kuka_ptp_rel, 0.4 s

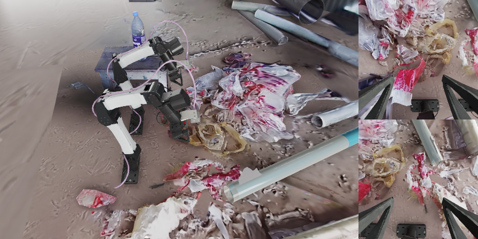R joints -12 74 92 -79 -6 -11, 275 -213 317, 50 -1 -87, 0 -100 1, 90. L joints 13 74 92 -81 6 12, 270 216 312, 47 -1 -88, 0 -100 1, 90. Camera 214 -970 1075, 3 74 -67, 100 -5 -1

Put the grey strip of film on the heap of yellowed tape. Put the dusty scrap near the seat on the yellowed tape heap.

R: PTP_REL {A1 5.73, A2 1.38, A3 -2.35, A4 -0.42, A5 0.79, A6 6.54}
R: GRIP(30.6)
L: PTP_REL {A1 -0.48, A2 4.40, A3 -1.98, A4 4.23, A5 -3.93, A6 -6.75}
